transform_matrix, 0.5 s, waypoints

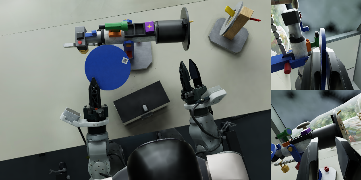R 265 -131 192, 97 5 25, 16 -89 -44, 22. L 271 111 190, 93 -14 35, -36 -6 93, 5. Camera 77 42 933, 20 -4 -98, -21 -98 0
right matrix: -0.201 0.162 0.966 0.265 -0.462 -0.885 0.053 -0.131 0.864 -0.435 0.253 0.192; gripper: 0.022
left matrix: 0.111 -0.357 0.927 0.271 0.988 -0.060 -0.141 0.111 0.106 0.932 0.346 0.190; gripper: 0.005

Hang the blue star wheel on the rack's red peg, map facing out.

right matrix: -0.169 0.274 0.947 0.263 -0.673 -0.734 0.092 -0.122 0.720 -0.622 0.309 0.205
left matrix: 0.242 -0.427 0.871 0.286 0.967 0.038 -0.250 0.059 0.074 0.903 0.422 0.220; gripper: 0.000
